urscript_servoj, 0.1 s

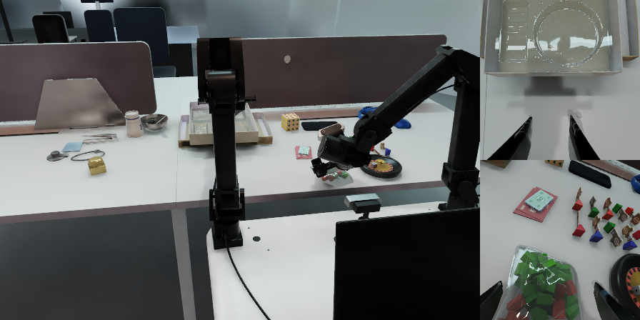R joints 74 97 48 -24 59 52, 221 -47 60, 84 -9 -54, 7 -96 27, 87. L joints -9 81 70 -41 -4 -3, 380 256 165, 55 -4 -83, -6 -100 0, 35. Camera -619 366 559, 87 -13 -48, -15 -99 0
servoj([1.2929, 1.6899, 0.8342, -0.4135, 1.0379, 0.9028]) # right
rq_move(2) # right
servoj([-0.1504, 1.4204, 1.2246, -0.7221, -0.0628, -0.0507]) # left
rq_move(154) # left

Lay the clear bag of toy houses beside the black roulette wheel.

servoj([1.2779, 1.7557, 0.7966, -0.2793, 1.0138, 0.8733]) # right
rq_move(0) # right
